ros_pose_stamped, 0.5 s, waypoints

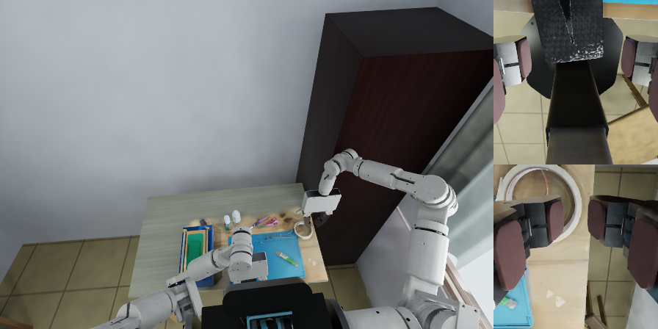R 547 -338 64, 1 0 -100, -5 -100 0, 34. L 267 15 38, -13 -4 -99, 0 -100 4, 101. Camera -77 33 1257, 67 -4 -74, -10 -99 -3
right_pose: {position: {x: 0.5473, y: -0.3376, z: 0.0643}, orientation: {x: -1.000, y: 0.024, z: -0.003, w: 0.001}}
right_gripper: {position: 0.0344}
left_pose: {position: {x: 0.2673, y: 0.0151, z: 0.0378}, orientation: {x: 0.998, y: 0.000, z: -0.066, w: 0.019}}
left_gripper: {position: 0.1015}

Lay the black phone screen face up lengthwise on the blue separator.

right_pose: {position: {x: 0.5475, y: -0.3377, z: 0.0644}, orientation: {x: -1.000, y: 0.023, z: -0.002, w: 0.001}}
right_gripper: {position: 0.0437}
left_pose: {position: {x: 0.2653, y: 0.0166, z: 0.0360}, orientation: {x: 0.996, y: 0.059, z: -0.065, w: 0.006}}
left_gripper: {position: 0.1012}
